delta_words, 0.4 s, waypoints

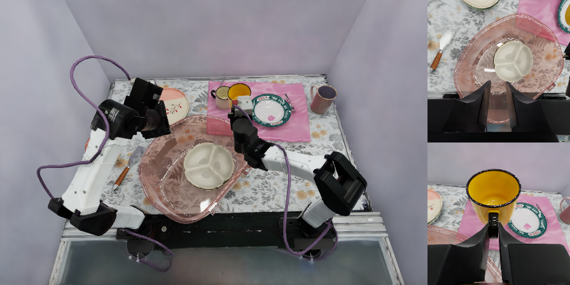R 82 728 567, 1 5 100, 99 -10 0, 11. L -176 637 421, 7 81 58, 97 -19 14, 26. Camera 952, -2 86 51, 100 3 0

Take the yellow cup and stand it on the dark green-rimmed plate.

R right 123 down 87 away 80 tipnear 2 cw 8 tipleft 4 close 11 L up 2 tipaway 0 close 1
